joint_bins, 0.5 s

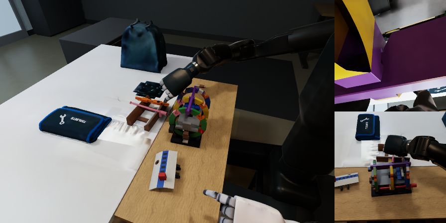R joints -63 -21 53 12 -63 -17 30, 542 19 109, 56 -6 -83, 21 97 7, 20, tips 9 94 175, 9 135 188, -6 89 119, -24 94 123, -44 99 121. L joints 28 63 -15 -36 10 19 52, 298 365 148, 79 -37 -49, 61 39 69, 38, tips -14 98 176, -12 157 180, 3 103 116, 23 104 115, 41 111 118. Camera 312 608 570, 28 -72 -63, -93 -36 0

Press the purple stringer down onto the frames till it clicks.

116 132 171 172 107 129 73 78 128 128 128 128 128 128 128 128 128 128 128 128 128 128 128 128 128 128 128 128 128 128 120 128 128 128 128 128 128 128 128 128 128 128 128 128 128 128
